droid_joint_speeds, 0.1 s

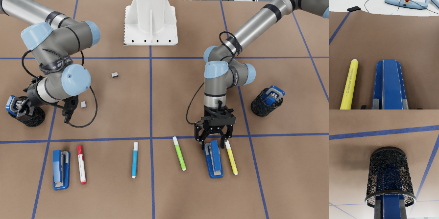R joints 41 -54 91 -137 89 -37, 504 -447 145, -10 -80 -59, 99 -13 0, 82. L joints -32 -124 -71 -131 -70 -72, 654 223 21, 70 3 -71, 4 -100 0, 74. Camera 852 -10 807, -42 6 -91, 5 100 5

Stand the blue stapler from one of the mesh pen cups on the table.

[0.00, -0.12, -0.01, 0.13, 0.00, -0.01, 0.06, 0.05, 0.17, -0.37, 0.19, 0.03, 0.01, 0.15]
